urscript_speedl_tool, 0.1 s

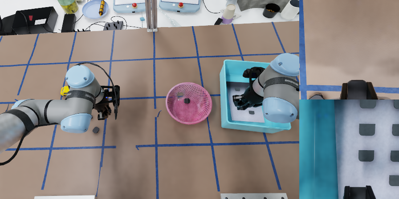R 372 744 300, 0 100 0, 100 0 -9, 23. L -226 746 293, 3 100 2, 5 2 -100, 25. Camera 806, -4 91 42, 100 5 0

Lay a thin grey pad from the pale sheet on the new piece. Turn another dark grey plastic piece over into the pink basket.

speedl(in_tool([0.006, -0.035, -0.046, 0.00, 0.00, 0.00]), a=5) # right
rq_move(206) # right
speedl(in_tool([0.039, 0.003, -0.046, 0.18, 0.32, -0.21]), a=5) # left
rq_move(255) # left
